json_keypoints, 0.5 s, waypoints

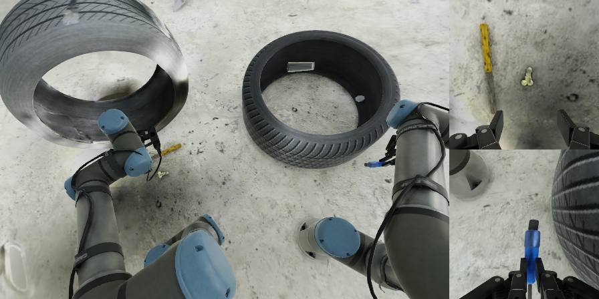R 213 -534 187, -7 36 -93, 100 1 -7, 14. L 376 341 171, -2 8 -100, -96 -28 0, 70. Camera 12 2 994, 40 2 -92, -14 -99 -9
{"right": {"points": [221.0, -577.9, 298.3, 196.2, -534.6, 187.9, 229.8, -534.4, 185.6]}, "left": {"points": [379.1, 331.8, 290.4, 333.3, 328.4, 170.8, 419.4, 353.3, 170.7]}}

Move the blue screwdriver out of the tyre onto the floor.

{"right": {"points": [127.6, -560.7, 159.0, 121.6, -514.4, 48.0, 141.8, -516.5, 47.8]}, "left": {"points": [378.8, 331.8, 290.3, 332.9, 328.3, 170.7, 419.4, 353.4, 170.6]}}
